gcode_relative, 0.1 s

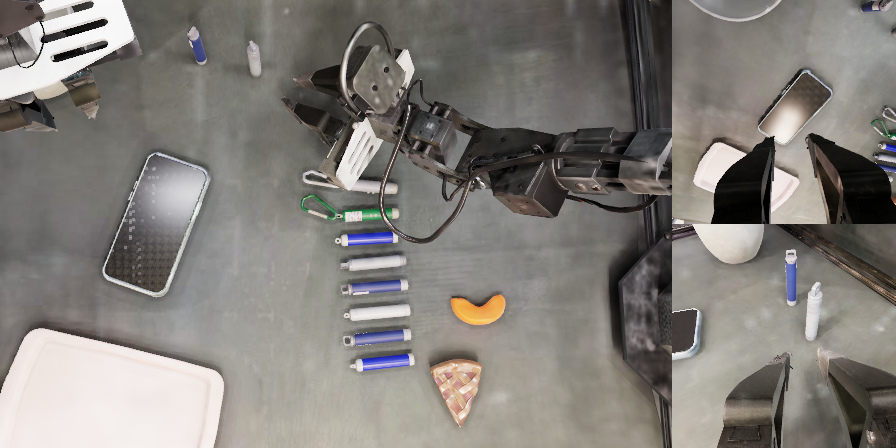R 246 -5 51, 43 81 -40, 88 -47 0, 18. L 167 183 202, 0 2 -100, 37 -93 -2, 25. Camera -3 1 701, 16 -7 -98, 0 -100 7

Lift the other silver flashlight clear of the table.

T1 G91 G1 X2.8 Y0.4 Z-0.4 A0.7 B-0.3 C-0.4 S17.8
T2 G91 G1 X0.0 Y0.0 Z0.0 A0.0 B0.0 C0.0 S26.2
